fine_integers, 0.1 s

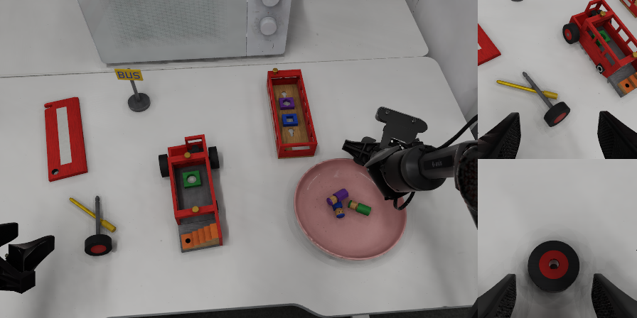R 402 -376 35, 58 -35 -74, -51 -86 0, 58. L 216 224 178, 63 -40 -67, -42 -90 15, 59. Camera 0 -54 693, 53 -4 -85, -7 -100 0
40200,-37637,3524,26600,-7349,10301,5821,21595,22413,17810,25706,-4873,10872,5876

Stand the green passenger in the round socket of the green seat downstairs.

39677,-37161,6374,28073,-5358,10449,5902,21599,22409,17815,25703,-4868,10873,6005
